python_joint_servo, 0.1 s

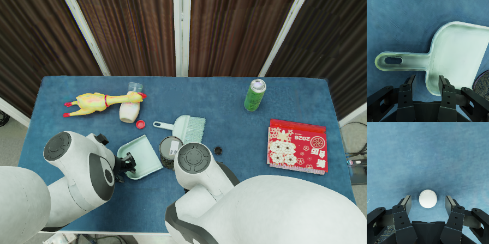R joints 10 12 18 -154 -13 164 93, 351 -40 30, 0 0 -100, -99 14 0, 55. L joints 12 7 -23 -159 -41 164 -56, 369 174 38, 0 -23 -97, 64 -74 18, 38. Camera 221 -31 873, 38 3 -93, 4 -100 -1
right.servo_j([0.175, 0.208, 0.314, -2.681, -0.221, 2.869, 1.623])
right.gripper.move(0.055)
left.servo_j([0.202, 0.117, -0.398, -2.768, -0.718, 2.861, -0.982])
left.gripper.move(0.038)

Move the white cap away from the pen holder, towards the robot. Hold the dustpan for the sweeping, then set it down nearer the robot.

right.servo_j([0.194, 0.233, 0.289, -2.674, -0.254, 2.889, 1.649])
left.servo_j([0.203, 0.147, -0.401, -2.760, -0.737, 2.886, -0.961])
